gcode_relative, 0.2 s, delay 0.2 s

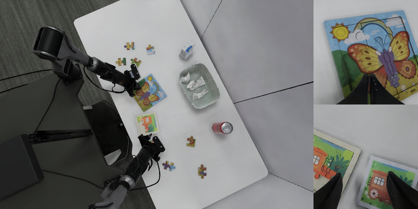R 240 -178 51, 44 25 -86, 22 -96 -17, 56. L 274 101 32, 43 -33 -84, -13 -94 31, 0. Camera 275 -124 1032, 5 10 -99, 91 -40 1

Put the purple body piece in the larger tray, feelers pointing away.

T1 G91 G1 X-0.7 Y-45.1 Z0.4 A-1.4 B9.8 C-15.3 S56.2
T2 G91 G1 X-11.7 Y4.6 Z0.2 A3.1 B-7.5 C-7.8 S0.0
